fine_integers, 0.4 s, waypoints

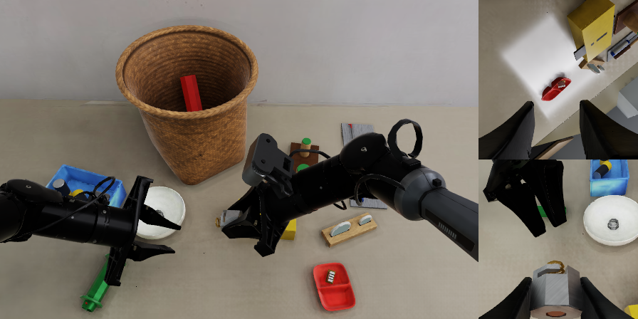R 294 -14 190, -1 77 -64, 96 -17 -22, 33. L 289 92 142, 17 -75 -64, 80 -27 53, 33. Camera -15 -27 723, 63 1 -78, 2 -100 0
29358,-1375,18955,-18757,-14124,-6549,3275,28904,9160,14177,19853,11207,-3118,3259

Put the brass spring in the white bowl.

29353,-1389,18737,-18722,-13857,-6496,0,30141,4574,18000,16963,12117,-4708,3206
